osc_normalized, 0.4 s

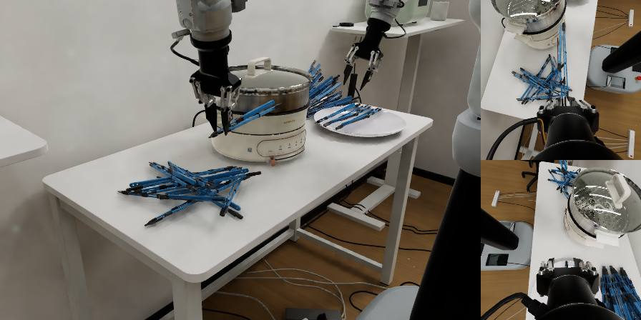R 449 -211 180, 13 38 -92, 99 -3 13, 55. L 411 392 208, 12 -23 -97, -98 -20 -7, 23. Camera -132 948 483, 61 -69 -40, -75 -66 0

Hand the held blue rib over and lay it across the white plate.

[-0.034, 0.156, 0.126, -0.018, -0.010, -0.002, -0.23, -0.128, -0.343, -0.024, -0.011, -0.037, -0.060, 1.00]
